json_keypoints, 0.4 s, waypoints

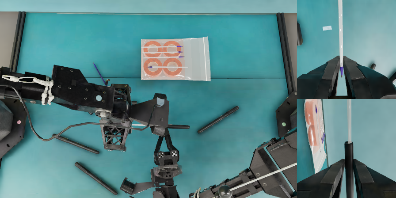R -32 -30 104, 99 10 1, -1 1 100, 9. L -17 71 110, 0 -9 -100, -100 6 0, 1. Camera -167 7 801, 30 0 -95, 1 -100 0
{"right": {"points": [-151.8, -42.4, 102.7, -32.3, -30.3, 89.3, -32.5, -30.1, 118.2]}, "left": {"points": [-17.2, 82.6, 229.8, -28.1, 72.0, 110.3, -6.8, 70.8, 110.4]}}

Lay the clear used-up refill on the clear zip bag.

{"right": {"points": [-151.7, -42.5, 102.5, -32.2, -30.6, 93.6, -32.4, -30.4, 113.6]}, "left": {"points": [13.6, 126.1, 229.9, 4.4, 115.3, 110.3, 24.3, 114.2, 110.5]}}
